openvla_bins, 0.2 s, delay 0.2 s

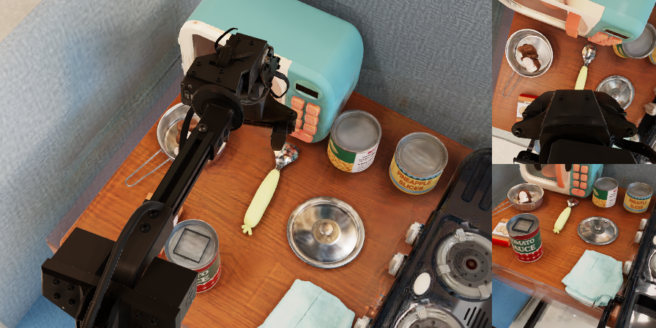R 6 -36 827, 4 43 90, 98 15 -11, 50. Camera 857, 0 -47 -88

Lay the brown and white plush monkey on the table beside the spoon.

114 117 140 128 122 119 255
